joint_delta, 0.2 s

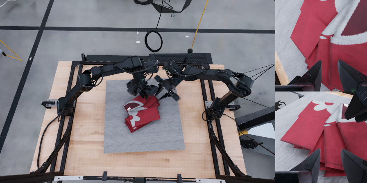R joints -33 92 52 -22 -57 -55, 58 -103 145, -56 68 -48, 78 62 -3, 27. L joints 17 134 131 -80 32 142, 52 -25 161, -48 -25 -84, 48 73 -49, 21. Camera -296 7 1038, 40 1 -92, 2 -100 0

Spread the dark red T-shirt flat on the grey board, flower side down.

R500500500500500500499 L500500500500500500499
